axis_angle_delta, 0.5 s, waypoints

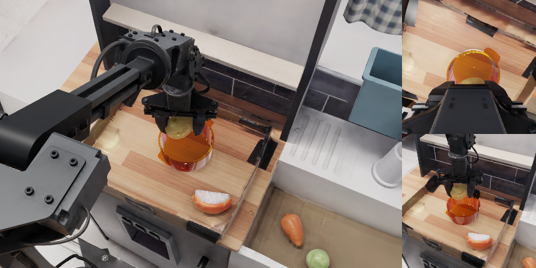R 272 24 221, -1 1 -100, 40 -92 -1, 38. Camera 2 -149 751, 44 23 -87, 46 -89 0

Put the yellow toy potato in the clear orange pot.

position: 0.2 -0.6 -0.5; rotation: -0.38 -0.13 -0.92 1.2; gripper: 0.0
